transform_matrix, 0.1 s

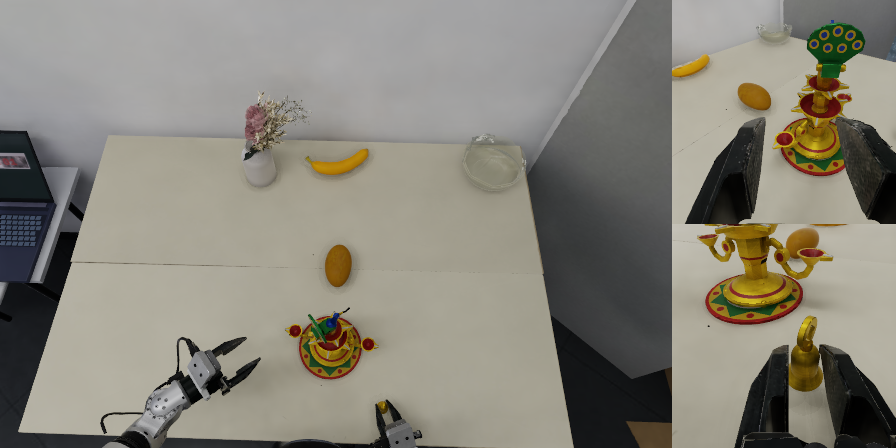R 184 -120 54, 90 35 -27, 36 -93 0, 17. L 261 147 201, 62 -76 -17, -77 -63 0, 43. Camera 72 -42 1107, 46 3 -89, 3 -100 -2
right matrix: 0.255 0.361 0.897 0.184 0.102 -0.933 0.346 -0.120 0.962 0.003 -0.274 0.054; gripper: 0.017
left matrix: 0.109 -0.774 0.623 0.261 -0.136 -0.633 -0.762 0.147 0.985 -0.002 -0.175 0.201; gripper: 0.043

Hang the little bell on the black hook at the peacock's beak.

right matrix: 0.226 0.444 0.867 0.208 0.201 -0.892 0.405 -0.114 0.953 0.082 -0.291 0.072; gripper: 0.000
left matrix: 0.109 -0.775 0.623 0.261 -0.137 -0.632 -0.762 0.147 0.985 -0.002 -0.175 0.201; gripper: 0.044
